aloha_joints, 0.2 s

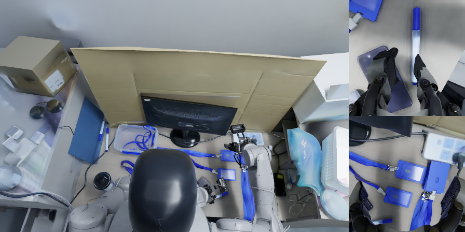R joints -74 -46 94 -112 -43 -1 79, 464 -350 212, 57 15 -81, 26 -96 1, 121. L joints 46 -100 0 -84 58 25 -59, 214 -247 71, 24 -48 -84, -91 -40 -3, 23. Camera 2 -38 1338, 47 3 -88, 7 -100 1
[0.802, -1.739, 0.007, -1.471, 1.019, 0.440, -1.036, 0.19, -1.295, -0.807, 1.636, -1.947, -0.749, -0.024, 1.376, 1.00]

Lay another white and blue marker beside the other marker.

[0.771, -1.614, -0.055, -1.666, 1.076, 0.559, -1.184, 0.18, -1.295, -0.807, 1.636, -1.947, -0.749, -0.024, 1.376, 1.00]
